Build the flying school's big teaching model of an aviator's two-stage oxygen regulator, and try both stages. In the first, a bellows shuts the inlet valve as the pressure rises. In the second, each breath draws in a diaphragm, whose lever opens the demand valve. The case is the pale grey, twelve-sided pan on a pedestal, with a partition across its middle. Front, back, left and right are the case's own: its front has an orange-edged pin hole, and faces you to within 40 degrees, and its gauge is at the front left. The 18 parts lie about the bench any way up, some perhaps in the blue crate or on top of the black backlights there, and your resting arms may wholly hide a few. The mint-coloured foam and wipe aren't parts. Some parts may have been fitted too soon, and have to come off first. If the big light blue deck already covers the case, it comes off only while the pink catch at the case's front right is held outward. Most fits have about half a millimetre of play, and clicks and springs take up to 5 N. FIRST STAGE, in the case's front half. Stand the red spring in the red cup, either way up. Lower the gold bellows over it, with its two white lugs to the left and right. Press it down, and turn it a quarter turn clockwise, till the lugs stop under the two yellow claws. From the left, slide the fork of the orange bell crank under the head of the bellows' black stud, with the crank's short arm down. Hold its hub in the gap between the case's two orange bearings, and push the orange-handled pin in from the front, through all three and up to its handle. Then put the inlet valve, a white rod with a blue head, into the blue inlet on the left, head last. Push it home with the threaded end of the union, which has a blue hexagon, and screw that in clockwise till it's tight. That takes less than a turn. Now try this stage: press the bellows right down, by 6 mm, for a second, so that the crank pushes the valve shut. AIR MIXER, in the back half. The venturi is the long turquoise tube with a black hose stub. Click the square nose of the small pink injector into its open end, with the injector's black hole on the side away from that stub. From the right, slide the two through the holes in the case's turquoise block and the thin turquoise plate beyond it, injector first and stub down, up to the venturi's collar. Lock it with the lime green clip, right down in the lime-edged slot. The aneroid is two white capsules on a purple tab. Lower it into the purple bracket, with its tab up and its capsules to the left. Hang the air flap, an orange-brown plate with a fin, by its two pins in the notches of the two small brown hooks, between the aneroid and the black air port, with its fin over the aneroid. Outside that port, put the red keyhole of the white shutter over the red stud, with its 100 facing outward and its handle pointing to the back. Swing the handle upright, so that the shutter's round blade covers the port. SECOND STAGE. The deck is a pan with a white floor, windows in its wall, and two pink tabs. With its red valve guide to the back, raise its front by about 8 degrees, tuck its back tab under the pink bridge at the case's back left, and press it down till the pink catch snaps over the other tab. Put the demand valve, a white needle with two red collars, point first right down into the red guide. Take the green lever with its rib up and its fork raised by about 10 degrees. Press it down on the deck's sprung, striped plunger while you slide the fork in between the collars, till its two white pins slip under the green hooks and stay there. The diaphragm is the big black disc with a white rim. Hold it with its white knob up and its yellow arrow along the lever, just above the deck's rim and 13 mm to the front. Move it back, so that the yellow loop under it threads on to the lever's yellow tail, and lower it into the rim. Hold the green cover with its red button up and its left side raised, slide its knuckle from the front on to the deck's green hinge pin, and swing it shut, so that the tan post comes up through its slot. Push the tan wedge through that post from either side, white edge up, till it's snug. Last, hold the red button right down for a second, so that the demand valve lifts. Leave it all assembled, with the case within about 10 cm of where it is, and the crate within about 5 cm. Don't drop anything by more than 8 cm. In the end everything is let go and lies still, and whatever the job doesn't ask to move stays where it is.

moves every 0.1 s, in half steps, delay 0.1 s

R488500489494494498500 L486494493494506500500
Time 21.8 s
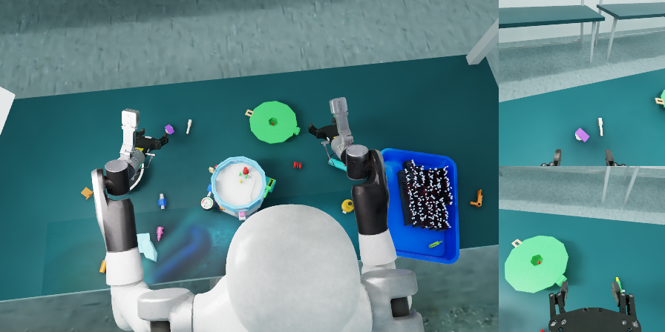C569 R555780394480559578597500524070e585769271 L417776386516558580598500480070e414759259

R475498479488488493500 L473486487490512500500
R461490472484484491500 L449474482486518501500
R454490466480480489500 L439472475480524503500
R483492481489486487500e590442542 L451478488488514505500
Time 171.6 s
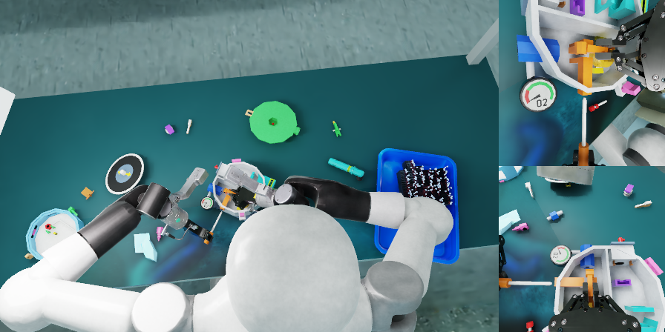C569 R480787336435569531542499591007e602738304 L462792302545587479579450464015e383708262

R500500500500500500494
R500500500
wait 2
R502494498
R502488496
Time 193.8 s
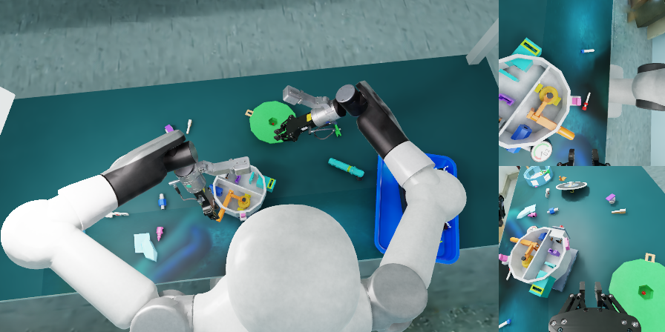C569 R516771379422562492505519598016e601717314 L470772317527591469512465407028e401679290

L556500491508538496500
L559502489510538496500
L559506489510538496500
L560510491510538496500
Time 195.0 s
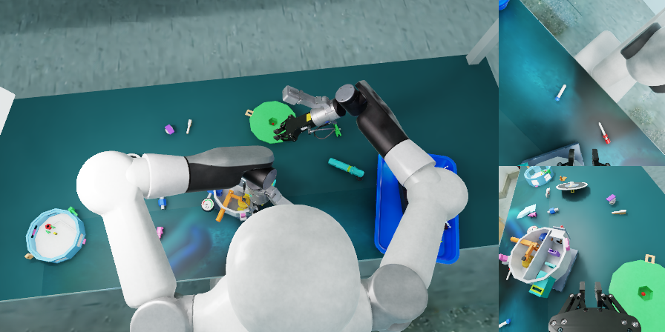C569 R515771379422563492505518598016e601715314 L506781313509597476435487425028e434679311

L538526496506520496500
L550538502508528496500
L538532496504522498500
L536534498506522498500e537536512
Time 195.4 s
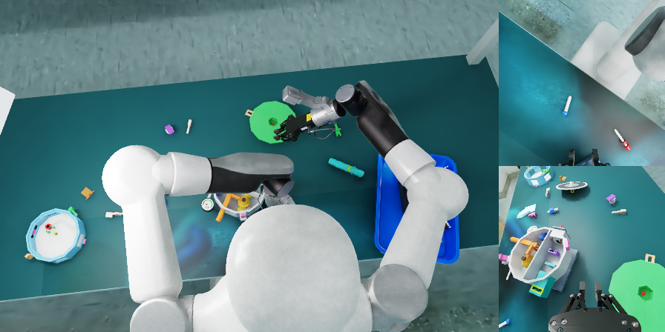C569 R515771379422563492505518598016e601715314 L515787313507598479423492437028e444683314

Re500488502 L548542502508530498500e545546512
Re500486502 L543532490502522498500
L530532493502514498500
L524538501504514498500
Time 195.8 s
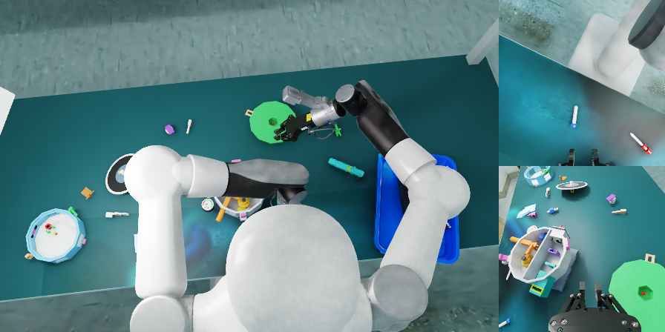C569 R515771379423563492505518598016e601713315 L523794313505598483413496450028e452690316

L520540495504512500500e518544505
L516532497502510500500e510546504
L512526493
L504522496
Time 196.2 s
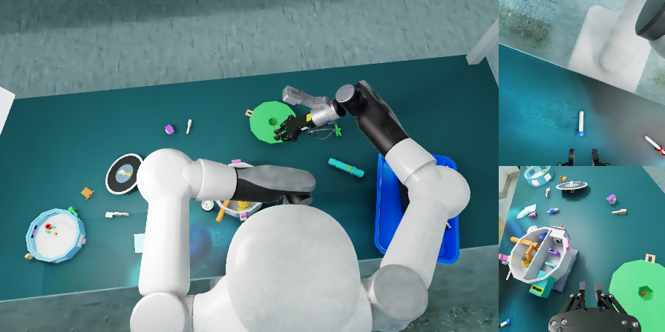C569 R515771379422563492505519598016e601713315 L527800313504599485409497458028e456696317

L500520498
L500518498e492530500
L500516500e490532500
L502516496
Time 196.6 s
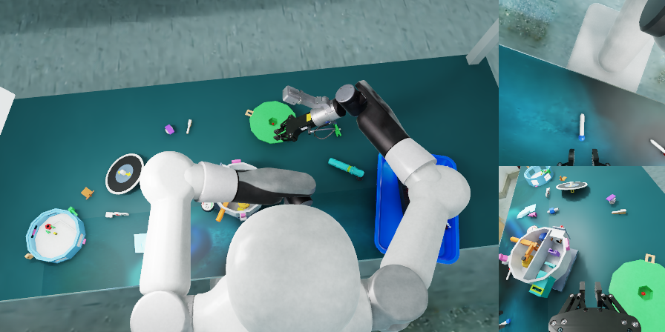C569 R515771379422563492505518598016e601713315 L527804312504599485409497458028e456700317

Re500488502 L502516500
Re500486502 L500510500
L498506500
Le494512500
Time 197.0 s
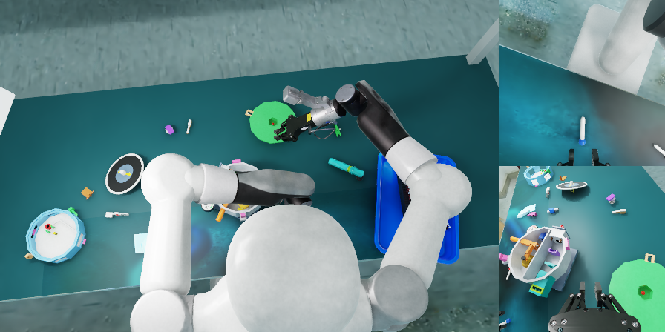C569 R516771379423563492505518598016e601712315 L527806312504599484409497458028e456703317

Le494512500
hold
hold
hold
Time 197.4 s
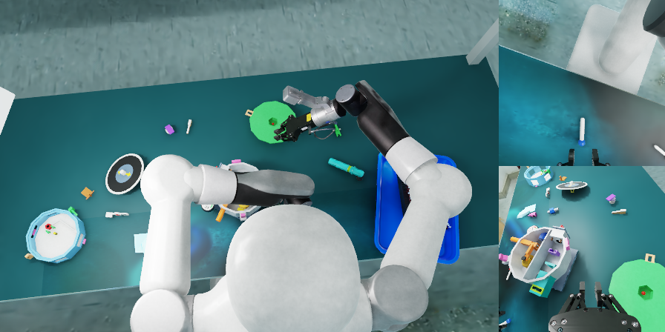C569 R516771379422563492505519598016e601712315 L527806312504599484409497458028e455704317

hold
hold
hold
hold
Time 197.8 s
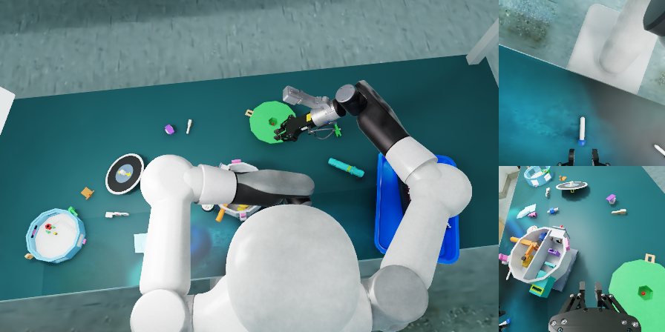C569 R515771379422563492505518598016e601711315 L527806312504599484409497458028e455705317

hold
L502512498
L504522496
L504524494
L502516496
L500514496e494524498
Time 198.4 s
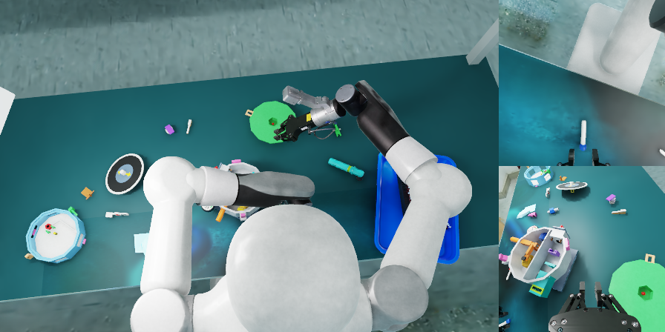C569 R515771379422563492505518598016e601711315 L528810312504599484410497457028e456707317

L500516496e494526498
L502516492
L502514496
L502512496
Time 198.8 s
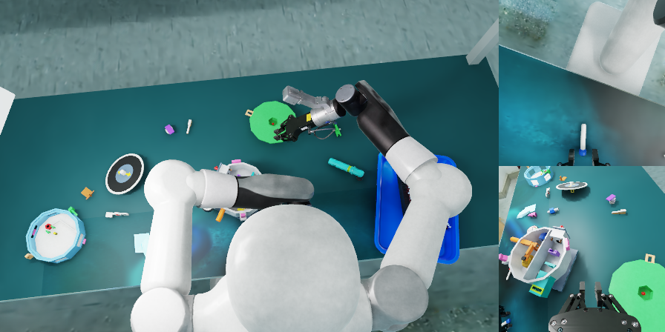C569 R515771379422563492505518598016e601711315 L528812311504599484410497458028e456711316

L500508498500502500472
L500504500500502498472e496510498
L500502498500502498484e496508498
L500502496498500500491
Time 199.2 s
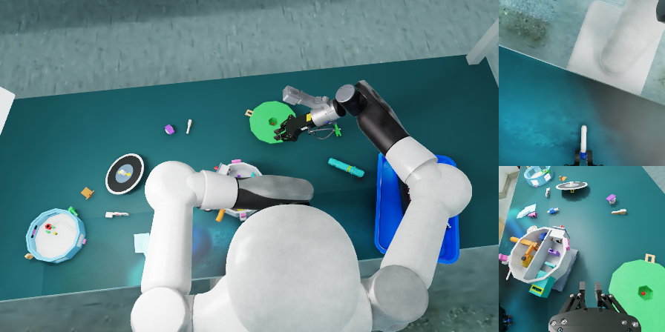C569 R515771379422563492505518598016e601711315 L528814311505599485409498458010e456712316

L500502496500500500491
L500502496500500500491
hold
hold
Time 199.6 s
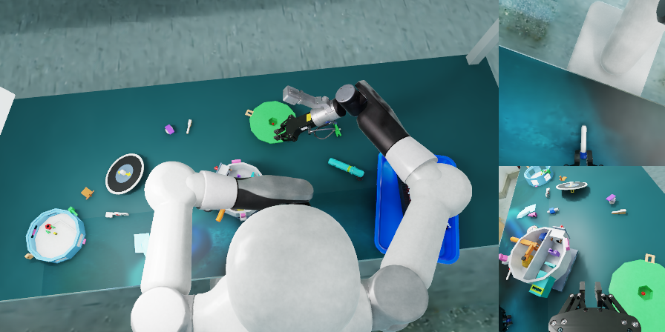C569 R515771379422563492505518598016e601711315 L528814311505599485409498458010e455712316

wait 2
R492500492500498494500 L500478500
R485500483499496488500 L500454500
R477498473497492484500 L496434508
R475500469497490482500 L489428512502496498491
R479498477499492488500 L491446512502494498491
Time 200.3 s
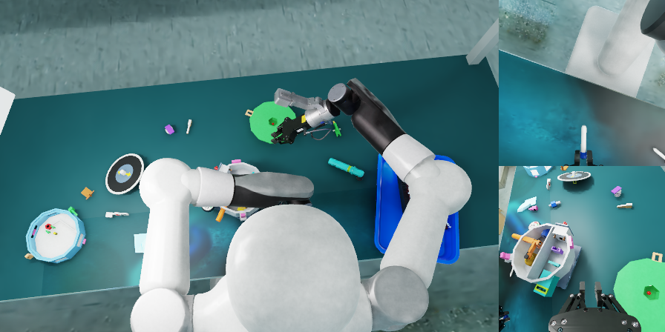C569 R513771376429569489504520598016e599709316 L527805311505599484409497458010e452707317

R485498483498494492500 L485448515502492496491
R491502486496496492500 L475438517502488494491
R487500483498496492500 L469430525504486494491
R493500488498498494500 L481456515504492496491
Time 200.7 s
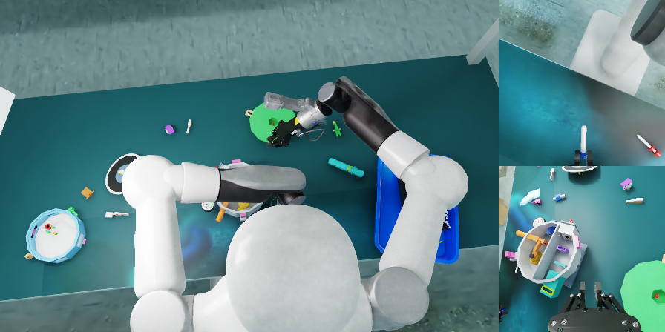C569 R510771372434574485502521598016e597707318 L523794313508599485412500452010e445701316

R496500494 L477460517504492496491e468458493
L465450520502488496491e455448488
L454442532506486496491
L473462521504490496491
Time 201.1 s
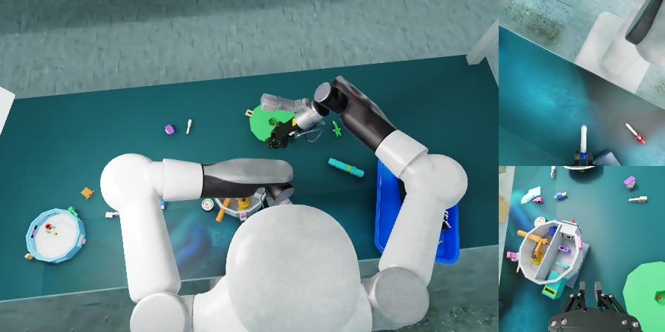C569 R509771371435575485501521598016e596706318 L516785316512599487416503446010e436693315

Re498488502 L469470521502492496491
Re498486502 L453470526502490494491e447466476
L442464533504486494491e437462467
L461476524504490498491
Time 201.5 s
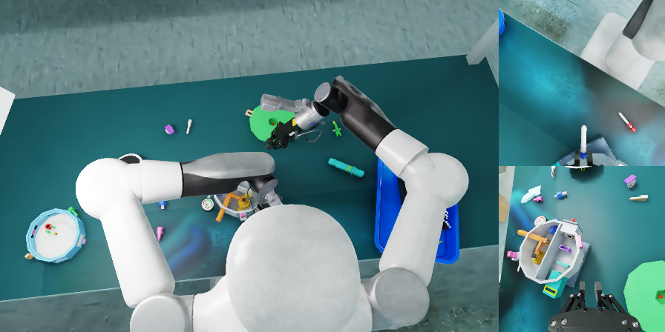C569 R509771371436575484501521598016e596705318 L508779320516598490420507440010e426688311

L461484522502492496491
L445486527502490496491
L432484537504486496491
L457488522502492498491e469480475
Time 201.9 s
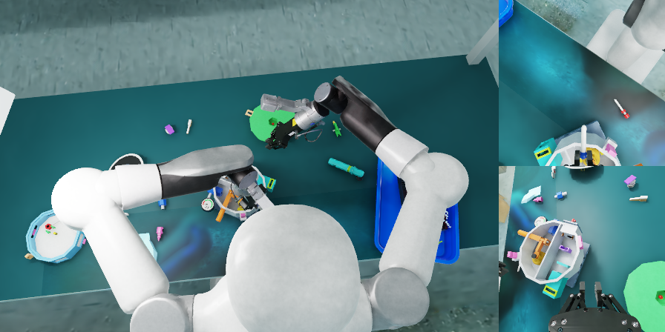C569 R509771371436575484501522598016e596704318 L498776325519598493425510435010e416685305

L457492522502492498491e471482475
L444492531504492496491
L434492535504488496491
L459494524502492498491
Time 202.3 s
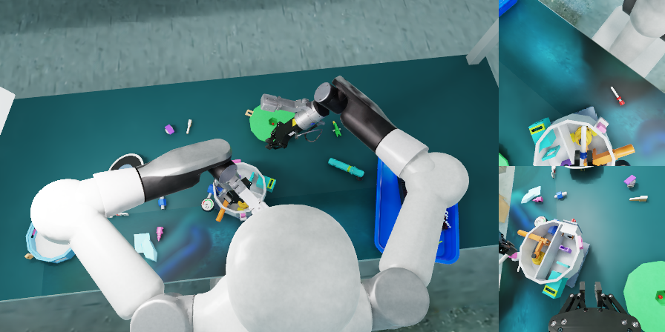C569 R509771371436575484501521598016e596704318 L488774330521598495429512431010e408684299

L457496526502492498491
Re498488502 L442498531504490496491
Re498488502 L432500535504488496491
L457498524502492498491
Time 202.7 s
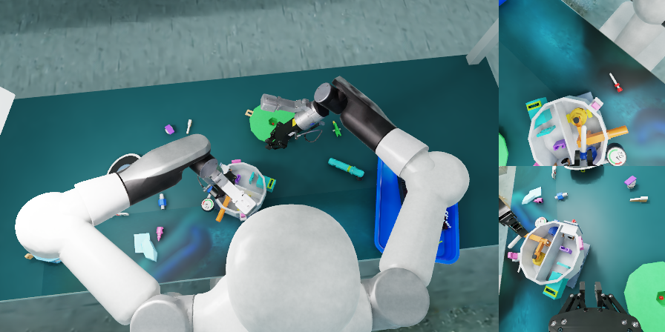C569 R509771371435575484501522598016e596703318 L477775335524597497433514427010e402684293

L457502526502490498491
L444504531502490496491
L434508535502486496491
L457506524502490496491
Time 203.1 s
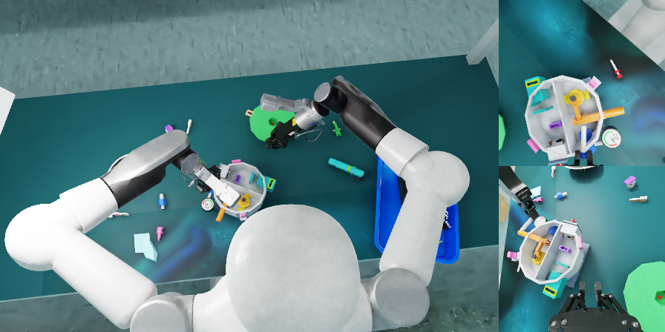C569 R509771371436575484501521598016e596703318 L467776340526597500438517423010e397686288

L459512522502490496491
L447518528504488496491e485504479
L436524531504484496491e483508477
L459512522502490498491
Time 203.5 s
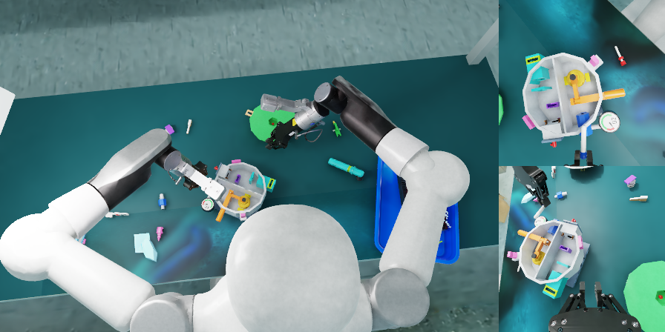C569 R509771371436575484501522598016e595703318 L457779345529596504445520419010e394688284

L465524518502488496491
L459538524504486494491
L449548522502484494491
L467532514502488496491
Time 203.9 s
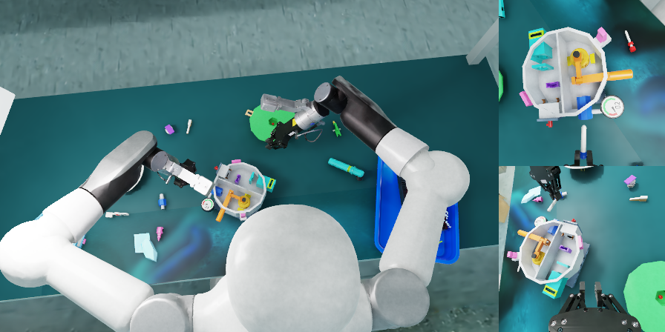C569 R509771371436575484501521598016e595703318 L450784349531595508452523415010e392691282

Re498488502 L482532509502490498491
Re498488502 L490536510502490496491
L488538503500490498491
L492530504500492498491
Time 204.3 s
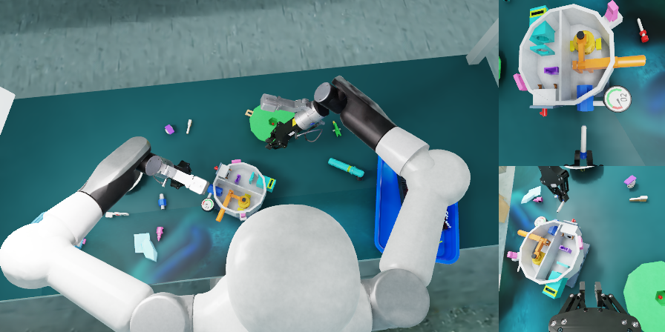C569 R509771371436575485501521598016e595701319 L445793351533594512460525412010e391694281

L496516504
L506506500
L514502499
L516502497
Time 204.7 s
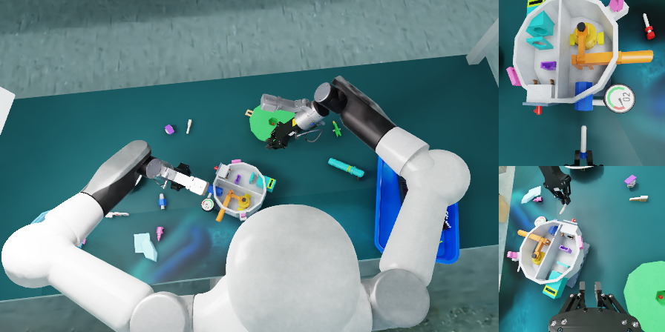C569 R509771371436575484501522598016e595701319 L445796351533593513463526411010e391696282

L516502497
L516502497
L516502497e498510498
L512502497e498510498
